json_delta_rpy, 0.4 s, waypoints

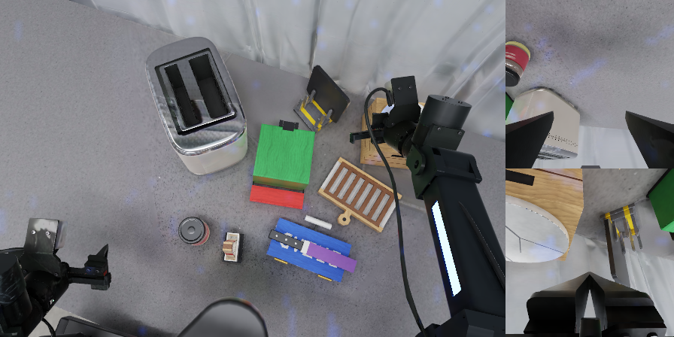R 586 -165 155, 60 33 -72, -44 90 5, 0. L 178 299 192, 56 11 -82, -19 98 1, 83. Camera 245 5 797, 25 7 -97, 27 -96 0

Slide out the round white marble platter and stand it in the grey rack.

{"right": {"position": {"x": -1.0, "y": -12.6, "z": -8.9}, "rotation": {"roll": -6.9, "pitch": 9.6, "yaw": -15.5}}, "left": {"position": {"x": -1.0, "y": -2.6, "z": -2.2}, "rotation": {"roll": -0.6, "pitch": 0.5, "yaw": -0.5}}}
